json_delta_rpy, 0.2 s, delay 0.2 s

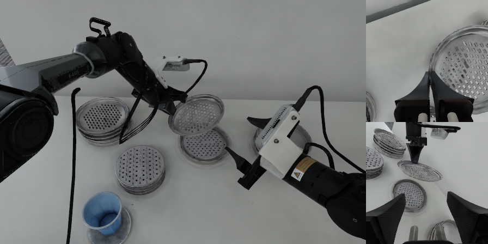R 327 -94 145, 81 50 -29, 57 -58 58, 75. L 461 68 98, 19 -46 -87, -48 -81 33, 2. Camera 23 48 496, 70 -3 -71, -1 -100 3

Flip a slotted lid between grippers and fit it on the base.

{"right": {"position": {"x": -0.3, "y": 0.1, "z": 0.0}, "rotation": {"roll": 16.5, "pitch": 11.4, "yaw": -3.5}, "grip": 0.83}, "left": {"position": {"x": -0.3, "y": -0.7, "z": -0.3}, "rotation": {"roll": -0.1, "pitch": 0.1, "yaw": -0.1}, "grip": 0.00}}
